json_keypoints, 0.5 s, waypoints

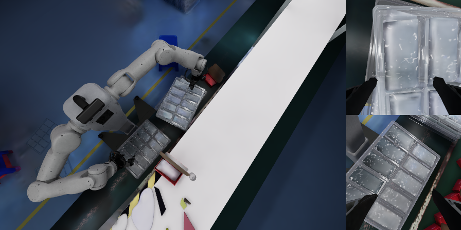R 255 -112 282, -1 43 -90, 83 50 23, 82. L 249 643 154, 10 -11 -99, 22 -97 13, 82. Camera 468 90 1224, -17 21 -96, 77 64 0
{"right": {"points": [256.8, -163.8, 390.2, 213.0, -137.4, 270.3, 297.9, -85.8, 294.1]}, "left": {"points": [236.8, 656.8, 272.4, 260.0, 593.7, 160.5, 237.7, 692.5, 146.9]}}

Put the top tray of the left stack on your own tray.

{"left": {"points": [225.0, 670.8, 283.8, 235.7, 624.8, 162.2, 212.1, 724.2, 165.5]}}
